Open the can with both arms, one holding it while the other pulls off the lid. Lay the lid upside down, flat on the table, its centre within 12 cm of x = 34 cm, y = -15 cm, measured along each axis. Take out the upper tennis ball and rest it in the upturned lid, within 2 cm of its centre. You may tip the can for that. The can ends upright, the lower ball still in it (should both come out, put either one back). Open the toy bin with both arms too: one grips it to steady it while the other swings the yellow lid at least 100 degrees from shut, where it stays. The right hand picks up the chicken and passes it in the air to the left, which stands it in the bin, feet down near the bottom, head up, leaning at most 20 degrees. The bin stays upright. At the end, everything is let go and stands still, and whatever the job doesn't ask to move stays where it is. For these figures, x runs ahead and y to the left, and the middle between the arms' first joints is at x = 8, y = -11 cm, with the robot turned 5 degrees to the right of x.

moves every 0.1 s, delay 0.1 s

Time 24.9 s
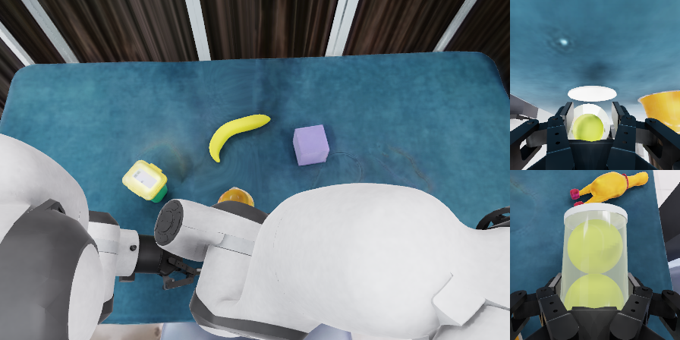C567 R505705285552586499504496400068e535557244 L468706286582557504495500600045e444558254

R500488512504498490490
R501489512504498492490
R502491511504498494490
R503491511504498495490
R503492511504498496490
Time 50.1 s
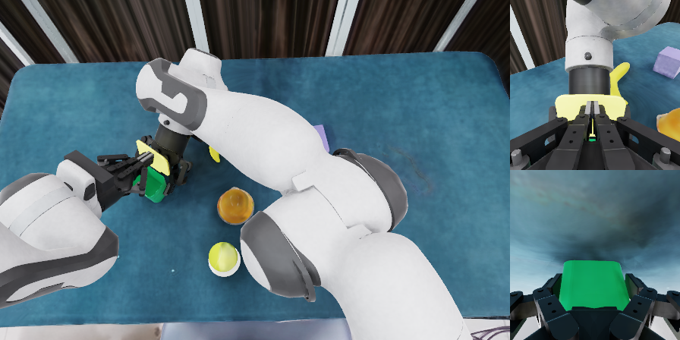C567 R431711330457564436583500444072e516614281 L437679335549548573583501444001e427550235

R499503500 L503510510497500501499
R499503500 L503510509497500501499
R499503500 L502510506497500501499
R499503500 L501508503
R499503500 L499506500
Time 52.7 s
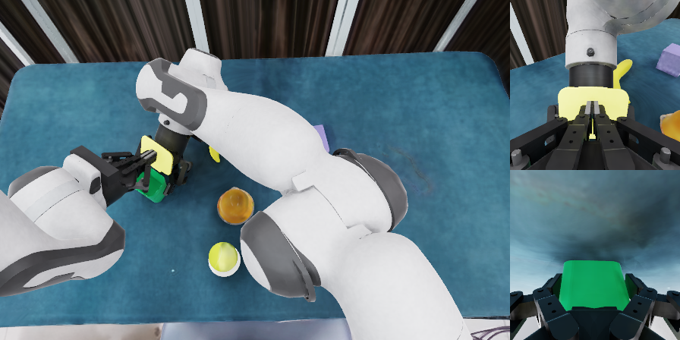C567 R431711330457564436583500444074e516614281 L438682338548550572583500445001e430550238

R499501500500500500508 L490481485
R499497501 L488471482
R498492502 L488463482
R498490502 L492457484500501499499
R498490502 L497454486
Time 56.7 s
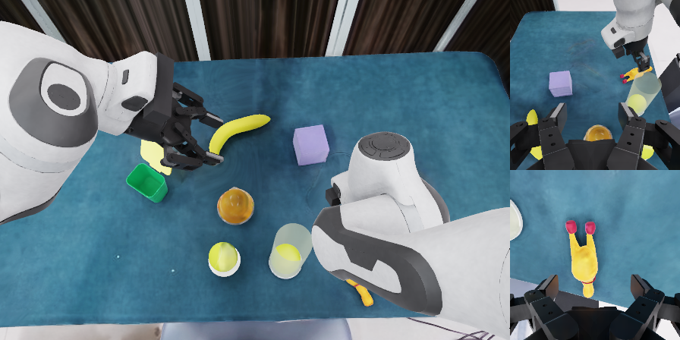C567 R548698284511595472592501540085e556548226 L480639323570571503504499400060e420548212

R496496492504497501500 L499497497
R500494496 L499497497
R502494497 L499497497
R502494496 L499497497
R502495495 L499497497
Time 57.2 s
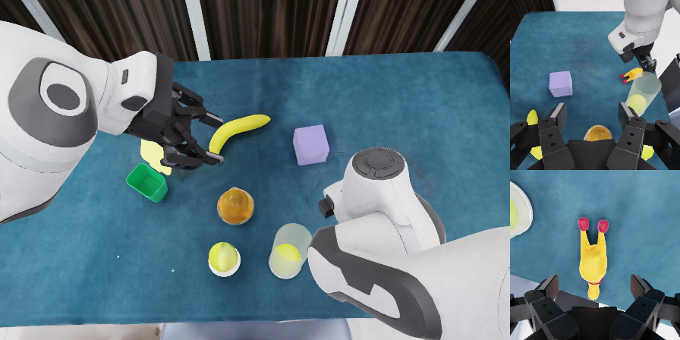C567 R546698283511596475590501544085e556548223 L480639323570571503504500400060e420548212

R502495495 L499499497
R502496496 L498501497
R502497497 L498502497
R501499499 L498503498
L499502499
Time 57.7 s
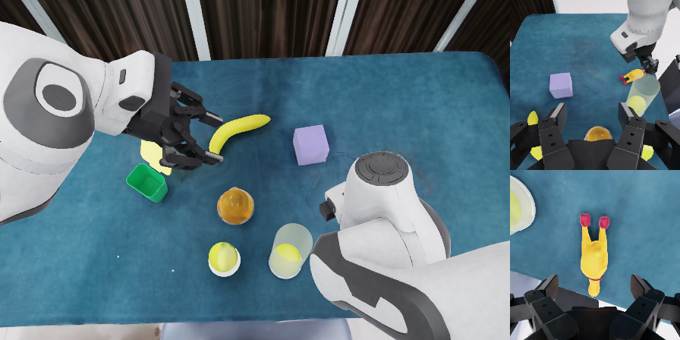C567 R546697281511597477590500544085e557548220 L480638322571571503505500400060e419549211

R501501501
R501502501
R501502501
R501502501
R501502501
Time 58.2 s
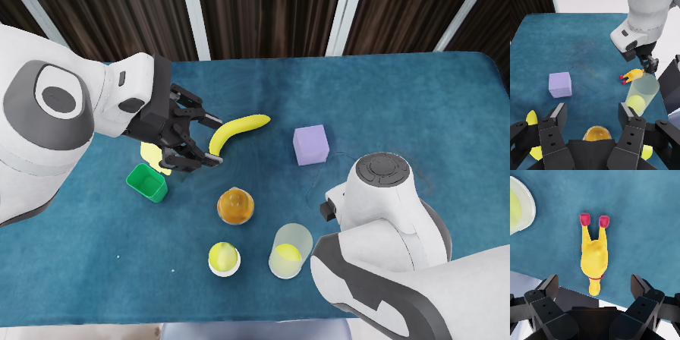C567 R546697281511597477590500544085e558548219 L480638322571571503505500400060e419549211

R501502501
R501502501
R501501501
R501501501
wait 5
R500505501
R500508501
R500515499
R500521499
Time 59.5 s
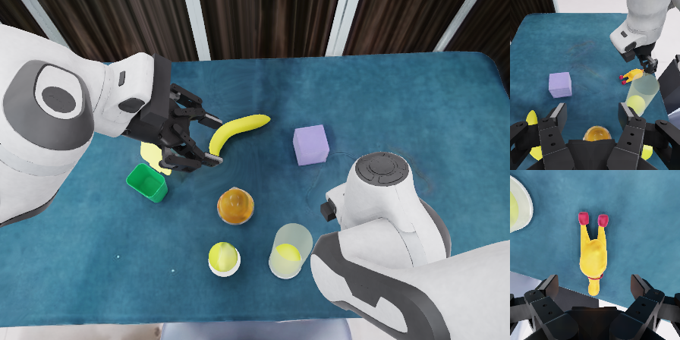C567 R547698281511596476590500543085e557548221 L480638322571571503505500400060e419549211

R500526498
R500530497
R500528496
R500525496
R500518497
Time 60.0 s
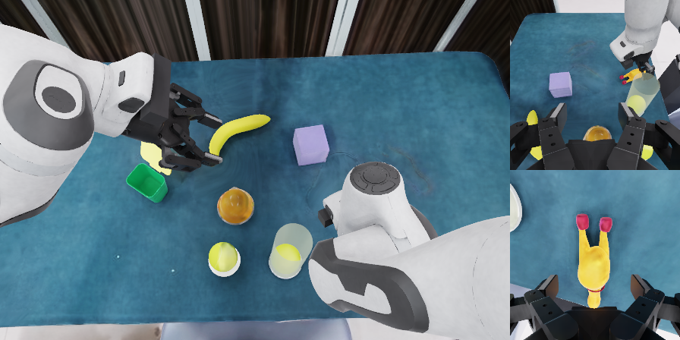C567 R547706280512596476590500544085e554549230 L480638322571571503505500400060e419549211

R500511498
R500505500
R500502502
R500500502
R499500502
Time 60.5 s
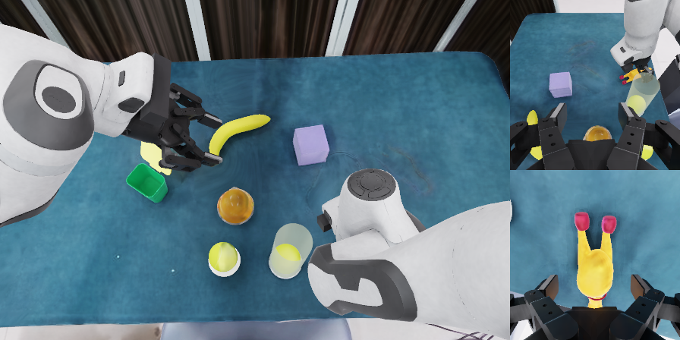C567 R547710279512596475590500544085e553551235 L480638322571571503505500400060e419549211

R499500502
R499500502
hold
hold
R500500498
R501500497
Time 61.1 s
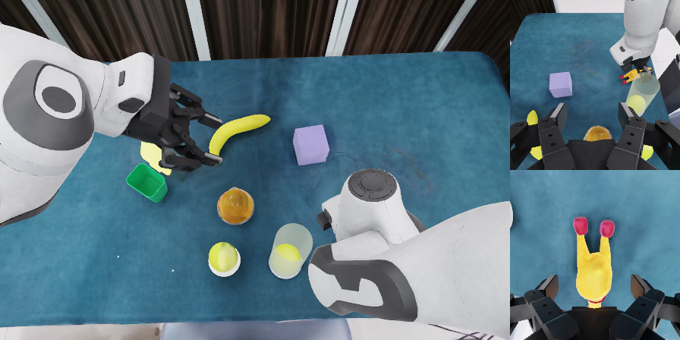C567 R547710280511597477590500543085e553551235 L480638322571571503505500400060e419549211

R501499498
hold
hold
hold
hold
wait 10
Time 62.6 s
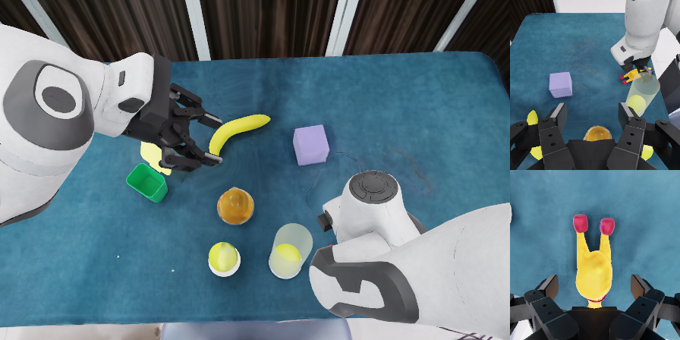C567 R547710279511597477590500543085e553551235 L480638322571571503505500400060e419549211

hold
hold
hold
R500500498
R500500498499499500460
R500500498499499500460
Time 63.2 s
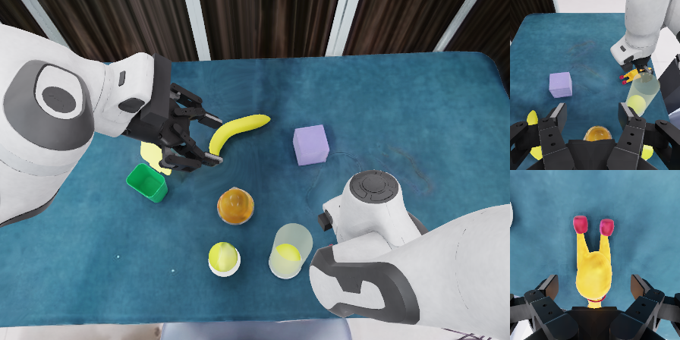C567 R547710280511597477590500543084e553550235 L480638322571571503505500400060e419549211

R500500499499499500460
R500500499499499500460
R499500500500499500460
R499500500500499500460
R499500500500499500472
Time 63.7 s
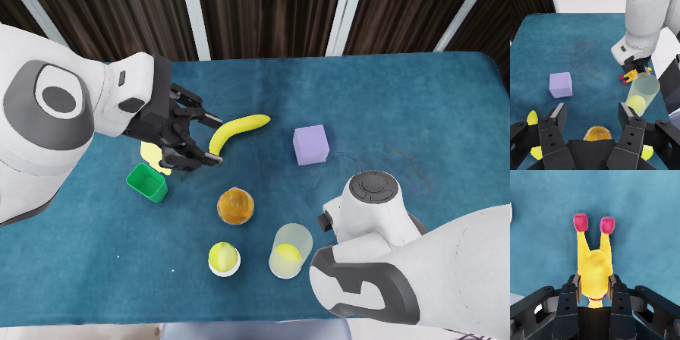C567 R547710279511597477590500543028e553550235 L480638322571571503505500400060e419549211

R499500500500500500472
R499500500500500500472
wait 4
R500495501
R501489502
R504476505499502500490
R506465509498505499490
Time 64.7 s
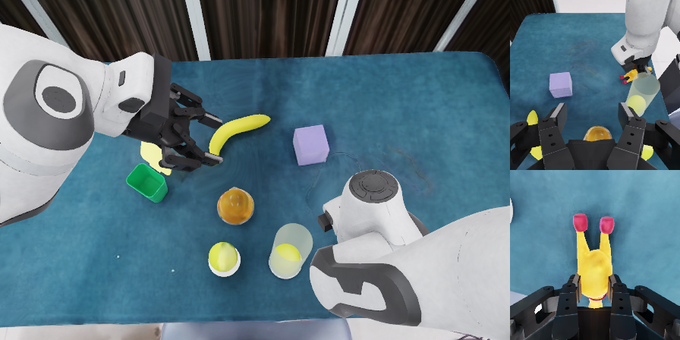C567 R548708279512596476590500544028e554550232 L480638322571571503505500400060e419549211

R509452520495515499490
R512444530493524498490
R508441541489536499490
R502442549486544499490
R489447553483548501490
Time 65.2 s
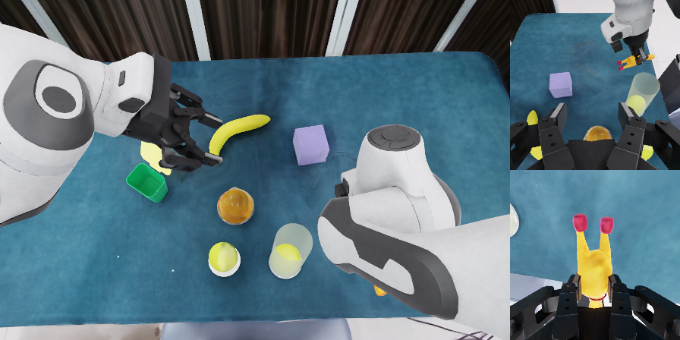C567 R551690285509593465597499523028e558548223 L480638322571571503505500400060e419549211

R479453556481550502490
R467462556480550504490
R458470557479550505490
R450478556479549508490
R445481555479549510490
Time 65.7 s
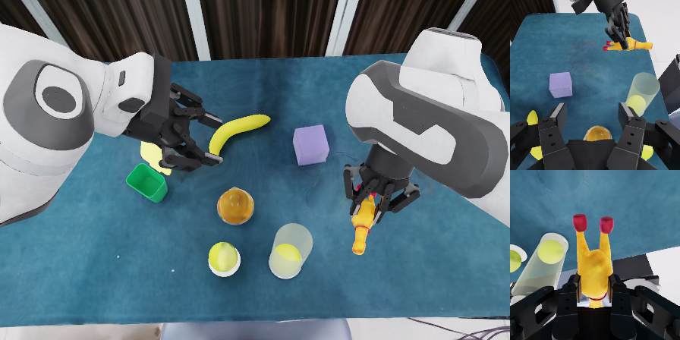C567 R543667301479584451593502463028e558549230 L480638322571571503505500400060e419549211

R441485551481549513490
R439487548482549514490
R438492542484549516490
R438495536486549517490
R443503530489547517490
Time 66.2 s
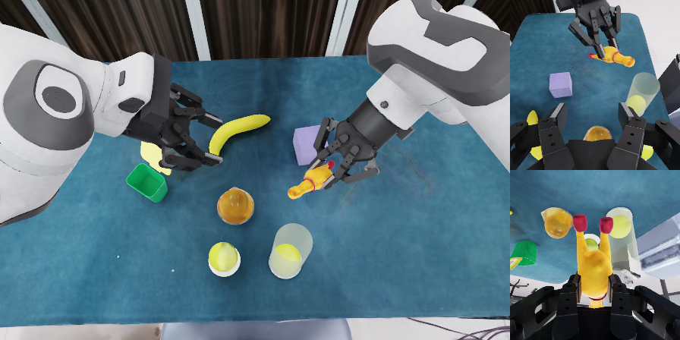C567 R518657317433565464550503414028e557552238 L480638322571571503505500400060e419549211

R448509523491545515490
R459511513493536512490
R469509506494529509490
R481505502496519505490
R490503503497513502490
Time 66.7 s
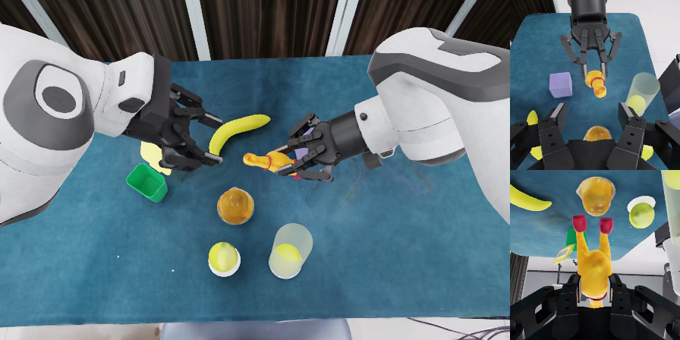C567 R504659322415551489514502401028e556551237 L480638322571571503505500400060e419549211

R495502505498509500490
R496502507498507500490
R496503507498506500490
R496504506498506500490
R496505505498505500490
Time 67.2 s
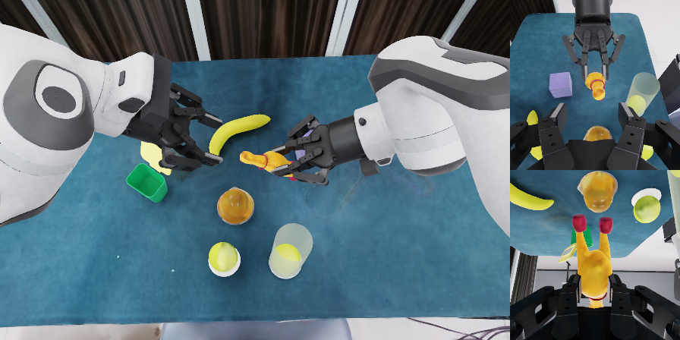C567 R503659322414550493508501400028e556550234 L480638322571571503505500400060e419549211

R497504502499503500490
R498502501
hold
hold
hold
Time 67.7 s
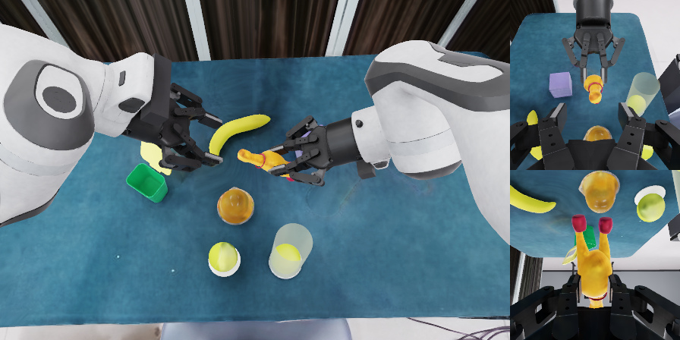C567 R502660323414550496505500400028e556550234 L480638322571571503505500400060e419549211

L503503500
L505506500
L512513499
L518519499
L523525498
L526530497
L524530496
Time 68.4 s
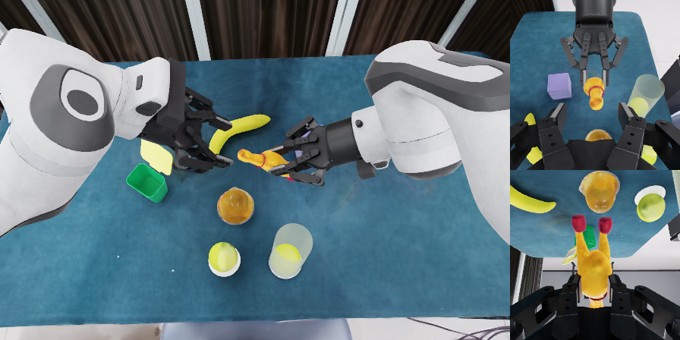C567 R502660323414550496505500400028e556550234 L485642323570571503505500400060e421548214

L522528496
L517523496
L513518497
L508512497
L505508497
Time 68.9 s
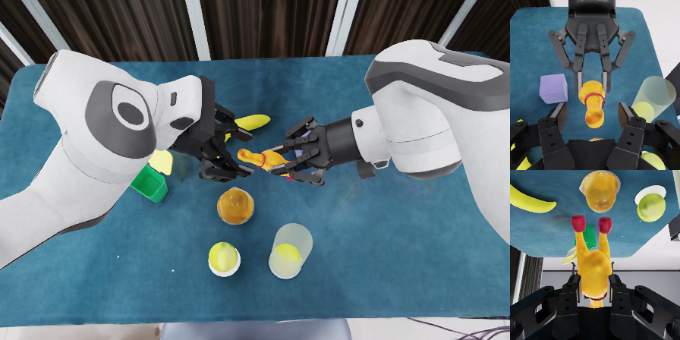C567 R502660323414550496505500400028e556550234 L493651323570572502504499400060e426548221

L502504497
L501501497
L501500497
L501500497
L500501497
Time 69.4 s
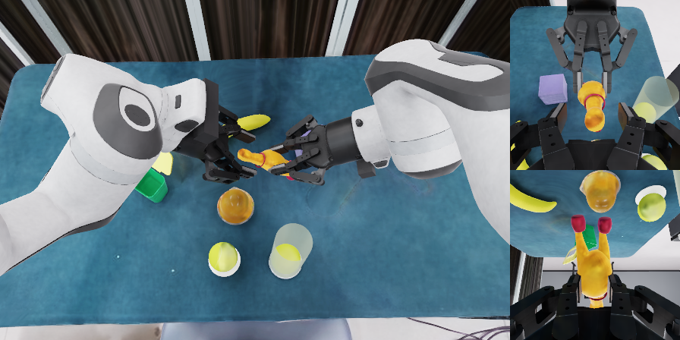C567 R502659323414550496505500400028e556550234 L494653323570571503504499400060e427548222

L499501496
L499500497
L499499498
L499497499
L499497499
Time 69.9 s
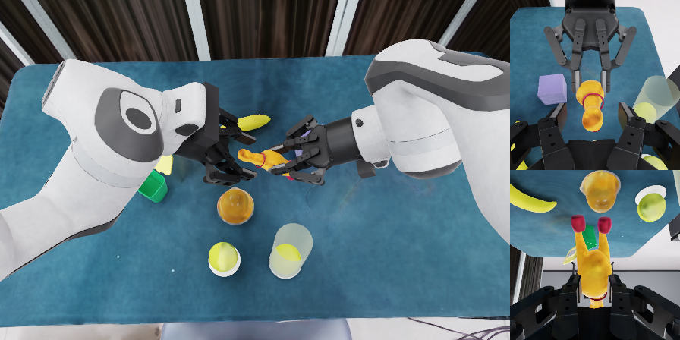C567 R502659323414550496505500400028e556550234 L494653322570571503505500400060e427548222

L499497499
L499497499
L499497499
L499498499
hold
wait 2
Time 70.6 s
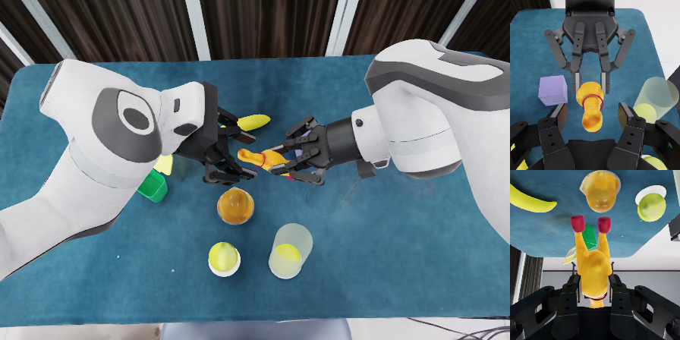C567 R502659323414550496505500400028e556550234 L494653322571570503505500400060e426548221

hold
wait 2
L500501500500500501460
L500501500500500501460
L500501500500500501460
L500501500500500500460
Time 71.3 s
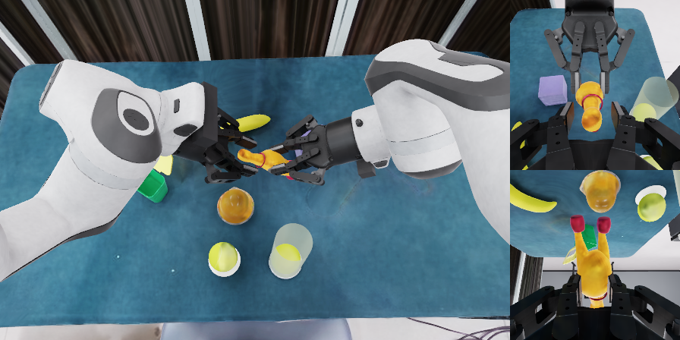C567 R502659323413550496505500400028e556550234 L494653322571571503505500400037e426548221

L499501500500500500471
L500501500499500500481
L500500500499500500490
L500500500499500500490
L500500500499500500490
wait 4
R501501501500500500540
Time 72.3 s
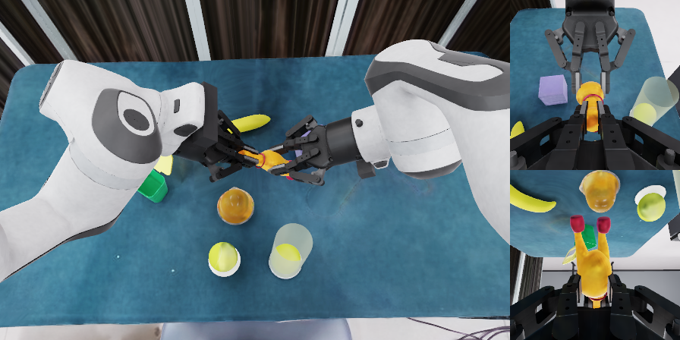C567 R502660323413550496505500400028e556550235 L494653322571571504505500400011e426548221

R501500501500500500540
R501500501500500500540
R501500501500500500538
R503498500500500500526
R506497499500499500513
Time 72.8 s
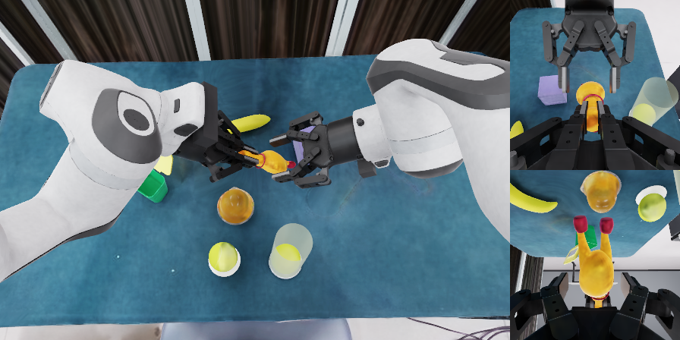C567 R503659324413550496504500400068e556550235 L494653322571571503505499400011e426548221

R515492499 L498500501500500501490
R524487499 L496499502500499502490
R535480499 L485494503500494506490
R542475498 L474488505499489509490
R544471497 L458479507499481515490
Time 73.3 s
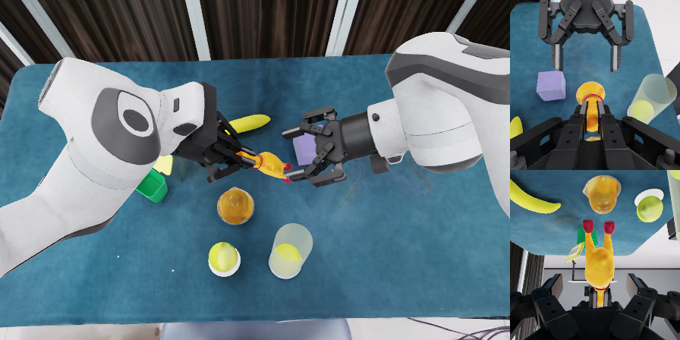C567 R509657325413549496505500400075e558550235 L491653322568573503507498400011e426548220

R544468496 L447471506499476518490
R537469494 L439469503498472520490
R530472493 L435470501498471521490
R517480492498501497500 L433476500496470521490
R508486491498500497500 L433482500493471521490
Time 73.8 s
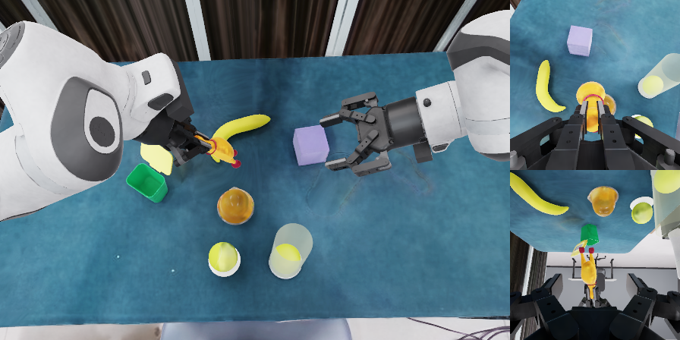C567 R525649327412548497505502400075e561550232 L469645326543589515537497407011e424548208

R501491491498500497500 L434488500489471520490
R498493490498500497500 L435491502487471519490
R498493491498500498500 L439494506486472518490
R498493491498500498500 L442498509485473517490
R498493492 L456508512487478513490
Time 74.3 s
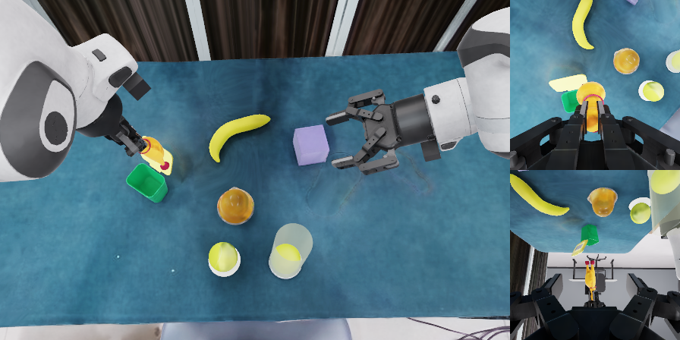C567 R527647326413549496505501400075e562550231 L442641324512599511570499429011e429549202

R498495493 L467518515489483510490
R497498494 L485529515492490506490
R497501495 L496536513495495503490
R497503498 L504537512
R499503500 L507536512
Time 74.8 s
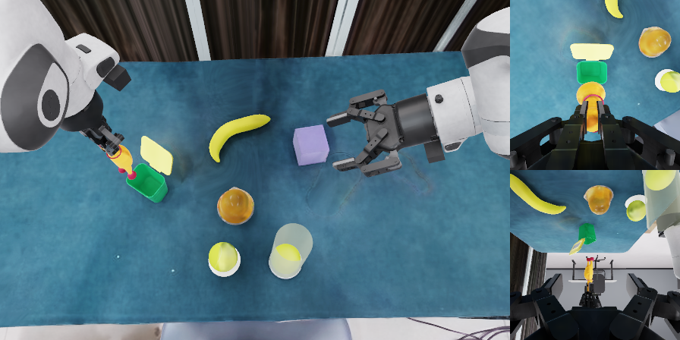C567 R527645324413549496505500400075e562549228 L430649325500600499583499444011e432547212

R500503503 L507530511
R501502504 L506525508
R501502504 L506516506
R500501503 L506509506503501500490
R500501502 L506504505503501500490
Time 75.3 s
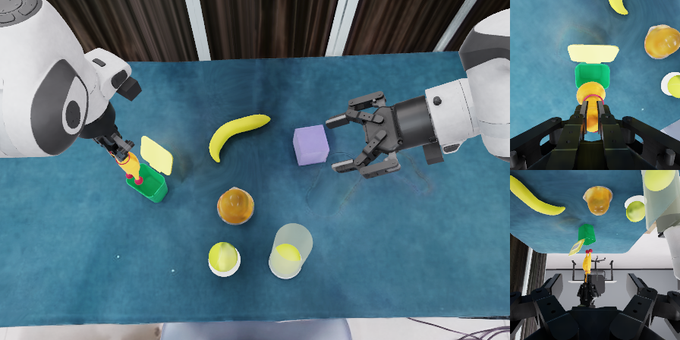C567 R526646324413550496505500400075e562549228 L430658327500600497583498444010e432547218

R500501502 L506502506503501500490
L505502505503501500490
L506502505503501500490
L505502504
L503502502
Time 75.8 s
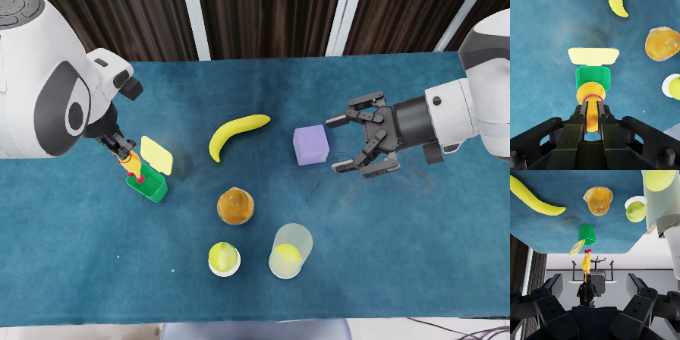C567 R526646324413550496504500400075e562549228 L431658328500600499583500444010e432547219

L501502501
hold
hold
hold
hold
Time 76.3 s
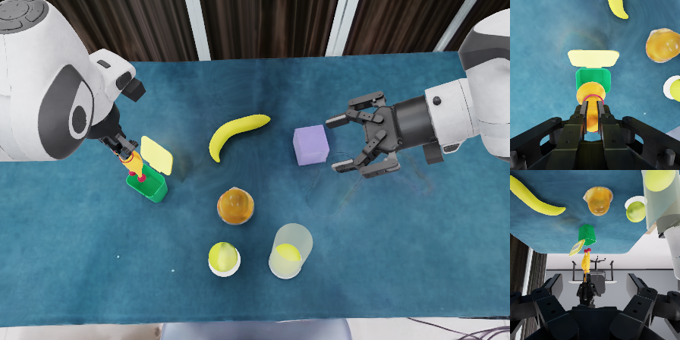C567 R526646324413550496504500400075e562549228 L431659328500600500582500443010e432547219

hold
hold
hold
hold
hold
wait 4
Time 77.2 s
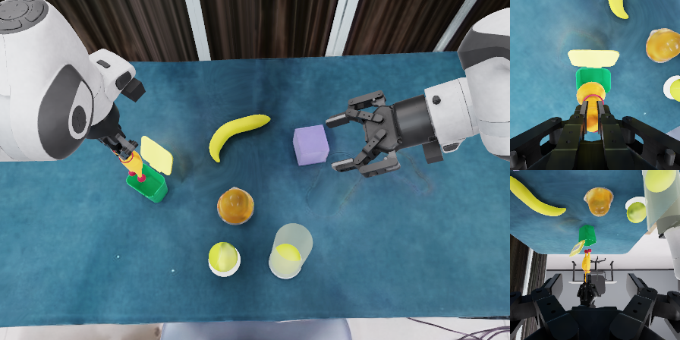C567 R527646325413550496504500400075e562549228 L431659328500600500582500443010e432547219

hold
L501504500
L501507500
L501516500
L501524500
L501532499
L501536499
L501537499
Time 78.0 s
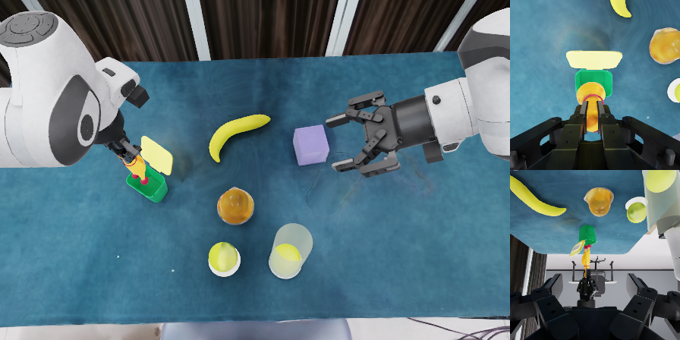C567 R527646325414550496505500400075e562549228 L431665328500600500582500443010e432548223

L501536499
L501532499
L501529499
L501523499
L501518499
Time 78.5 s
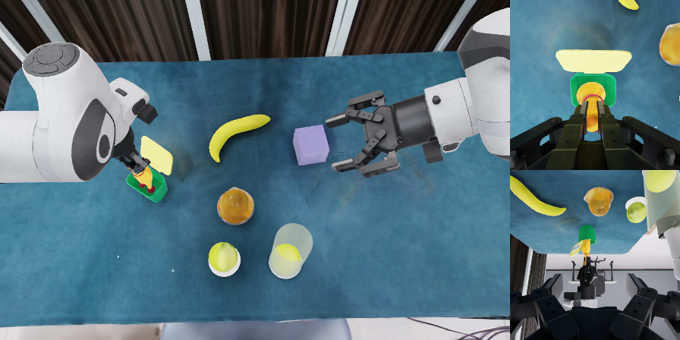C567 R526646325413550496505500400075e562549228 L431678328500600499583500444010e432549231

L501512499
L501508499
L501504499
L501502498
L501500498501500500540
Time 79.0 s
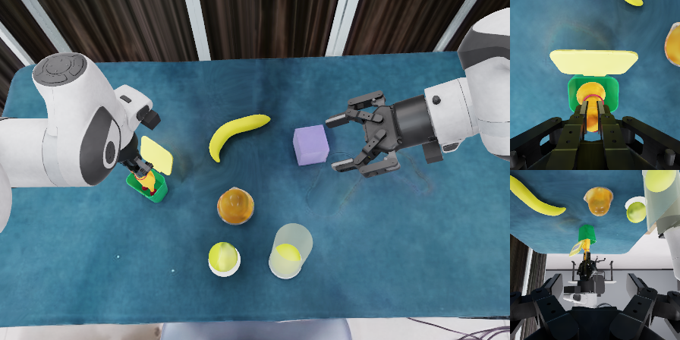C567 R526646324413550496505500400075e562549228 L431682329500600499583500444010e432549234

L501500498501500500540
L501499498500500500540
L501499498500500500539
L501499498500500500527
L501498498500500500514
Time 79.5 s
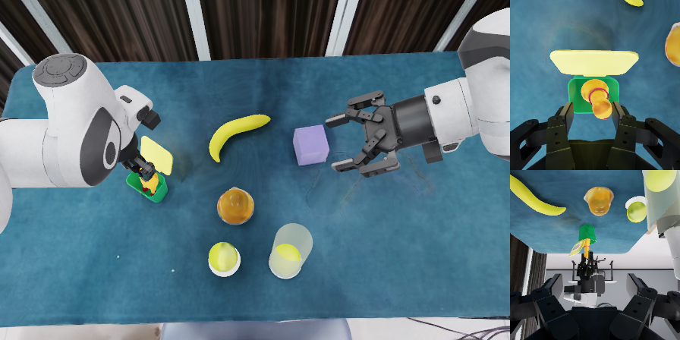C567 R526646325413550496505500400075e562549228 L431682329500600500583500444052e432549234

L501492498
L500486498
L500471498
L499457498
L499445497
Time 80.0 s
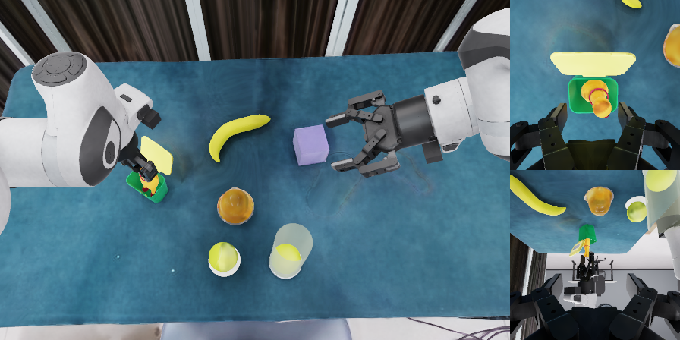C567 R526646325413550496505500400075e562549228 L432680329500600500582500443060e432549232

L499438498
L499446498
L499456498
L499473497
L498486498
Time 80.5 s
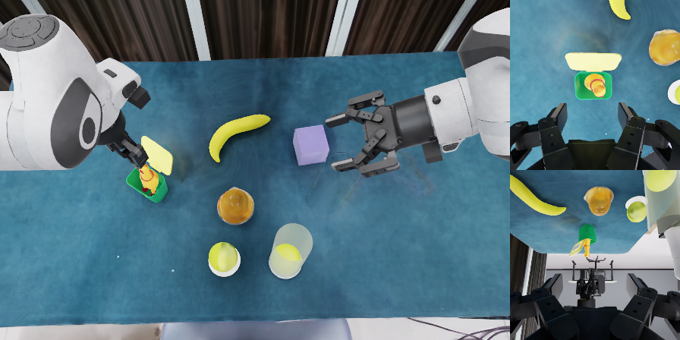C567 R526646325413550496505500400075e562549228 L432663329500600502582501443060e432547221

L498493498
L498496499
L498496499
L498496499
L498496500
